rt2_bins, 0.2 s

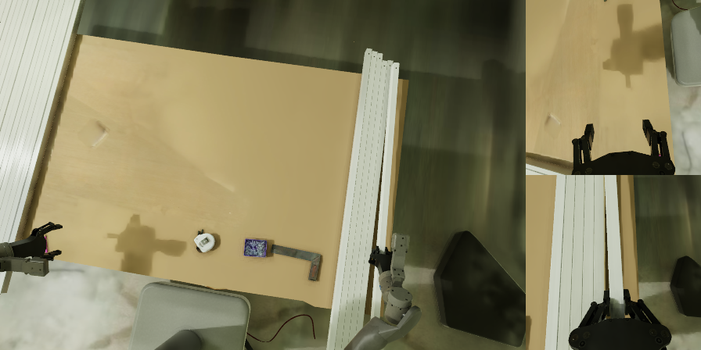R 480 -605 78, 59 3 -81, 5 -100 0, 18. L 333 328 183, 38 -47 -80, -91 -3 -42, 71. Camera 360 -260 1466, 20 4 -98, 18 -98 0

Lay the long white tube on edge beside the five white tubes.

0 129 120 115 128 128 124 255 128 128 128 128 128 128 1
